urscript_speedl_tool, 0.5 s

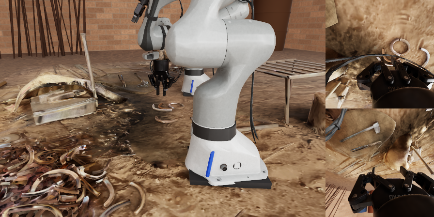R -168 -24 1381, -50 86 2, -4 0 -100, 88. L -9 311 1058, 0 100 0, 87 0 -49, 32. Camera 383, 0 35 94, 100 0 0

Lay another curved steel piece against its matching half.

speedl(in_tool([0.000, 0.000, 0.000, 0.00, 0.00, 0.00]), a=5) # right
rq_move(0) # right
speedl(in_tool([-0.010, -0.011, -0.001, 0.00, 0.01, -0.25]), a=5) # left
rq_move(164) # left
